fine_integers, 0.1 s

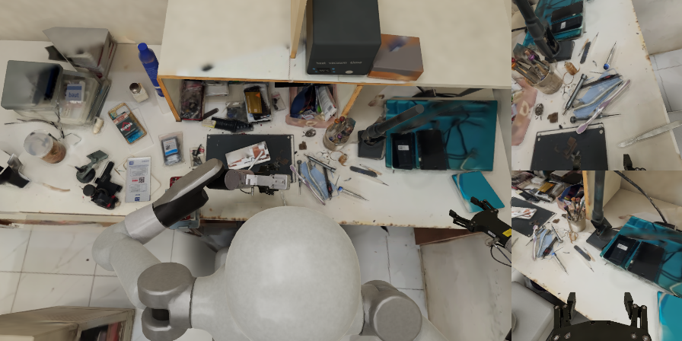R 258 -534 261, 69 40 -60, 51 -86 0, 69. L 367 -8 106, 23 -62 -75, -96 0 -30, 62. Camera 54 47 1168, 31 1 -95, 4 -100 0
25802,-53416,26133,-25250,-6911,-12680,6940,36749,-816,10562,18233,-20178,9581,6179

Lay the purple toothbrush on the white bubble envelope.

25802,-53415,26133,-25250,-6911,-12680,6940,37422,-5585,10132,15163,-22888,7941,4705
